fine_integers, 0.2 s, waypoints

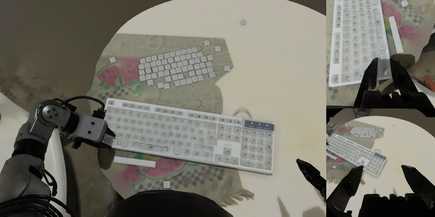R 240 -264 190, 71 36 -61, 43 -90 -4, 82. L 274 171 25, -8 -67 -74, -97 22 -9, 24. Camera 96 17 699, 38 4 -92, 10 -100 0
23975,-26401,19008,-25729,-5507,-12552,8175,27384,17134,2466,15431,-20088,6969,2432

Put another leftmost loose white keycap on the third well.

23975,-26405,19017,-25730,-5509,-12555,8180,27423,17111,2573,15469,-20065,6994,2394
